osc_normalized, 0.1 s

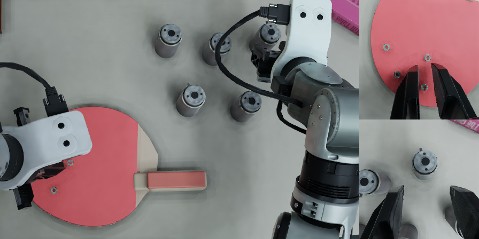R 401 -256 68, 61 -6 -79, -11 -99 -1, 47. L 273 23 35, 12 -48 -87, -97 -25 0, 13. Camera 147 -3 733, 24 -17 -96, -6 -98 16

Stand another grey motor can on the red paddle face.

[-0.003, 0.000, -0.010, 0.002, 0.011, 0.001, -0.17, 0.000, 0.000, 0.000, 0.000, 0.000, 0.000, 0.68]
